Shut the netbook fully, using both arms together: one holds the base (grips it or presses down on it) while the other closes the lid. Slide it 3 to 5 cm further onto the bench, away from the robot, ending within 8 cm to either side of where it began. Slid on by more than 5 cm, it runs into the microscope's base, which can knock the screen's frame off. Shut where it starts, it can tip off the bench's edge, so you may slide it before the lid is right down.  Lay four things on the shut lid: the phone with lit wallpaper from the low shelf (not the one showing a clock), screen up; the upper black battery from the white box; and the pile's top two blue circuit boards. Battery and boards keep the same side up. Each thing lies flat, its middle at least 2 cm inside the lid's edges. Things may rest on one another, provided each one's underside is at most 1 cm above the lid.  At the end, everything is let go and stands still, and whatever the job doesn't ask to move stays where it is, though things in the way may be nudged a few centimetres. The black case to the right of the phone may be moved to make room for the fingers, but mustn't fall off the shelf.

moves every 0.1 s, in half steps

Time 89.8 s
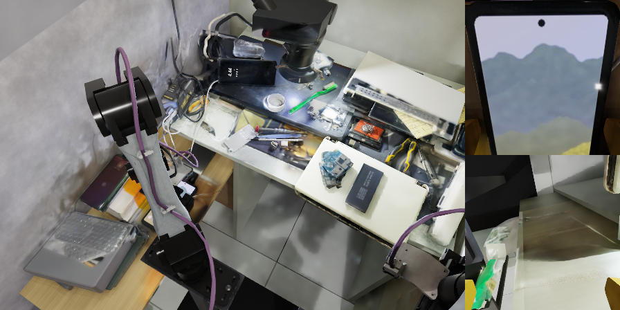C556 R581647275506599512563487576093 L456714352507599511586499449087

L499500503501500502484
L500500500501500502484
L498500501501500502484
L498500501501500502492
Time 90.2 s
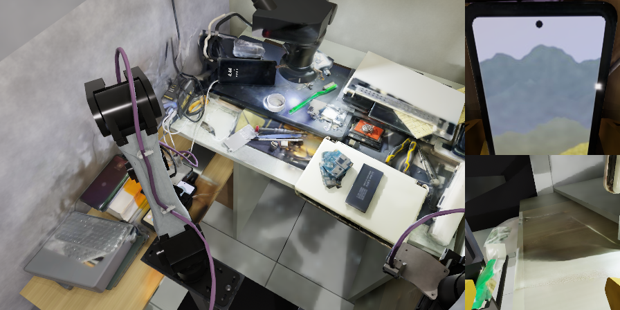C556 R581647275506599512563487576093 L456714352507599511586499449081

L498500501501500502492
L500472500501500502492
L501446502
L504416499
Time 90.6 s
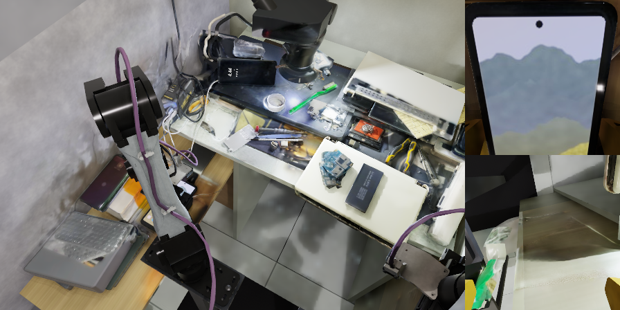C556 R581647275506599512563487576093 L456711351508599510586498449081

L503396503
L512378497
L524368484
L532358479
